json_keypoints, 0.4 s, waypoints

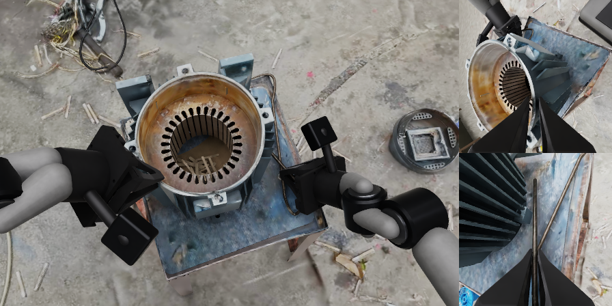R 504 -75 28, 40 53 -75, 41 -83 -37, 8. L 466 133 207, 11 -59 -80, -59 60 -53, 13. Camera 351 51 713, 28 -4 -96, -5 -100 2
{"right": {"points": [456.1, -138.7, 117.6, 498.5, -63.6, 33.0, 509.8, -86.7, 22.7]}, "left": {"points": [452.6, 204.2, 302.6, 456.6, 143.0, 198.2, 475.9, 123.3, 215.5]}}

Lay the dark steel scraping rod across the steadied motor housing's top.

{"right": {"points": [458.8, -183.5, 252.5, 504.3, -111.7, 167.2, 512.5, -128.4, 159.8]}, "left": {"points": [451.4, 203.3, 300.6, 459.7, 138.3, 199.5, 471.6, 126.3, 210.2]}}
